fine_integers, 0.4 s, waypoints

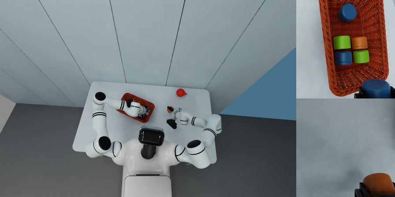R 428 -184 76, 54 15 -83, 49 74 46, 51. L 356 35 180, 33 -19 -92, 81 -44 38, 51. Camera -123 7 1336, 46 1 -89, 6 -100 2
42815,-18450,7638,8739,24644,4617,5093,35550,3467,18047,23955,14263,2731,5139

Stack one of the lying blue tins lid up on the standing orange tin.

44872,-18310,6749,6287,24560,3822,1015,31728,-1339,15623,24082,14285,2658,1105
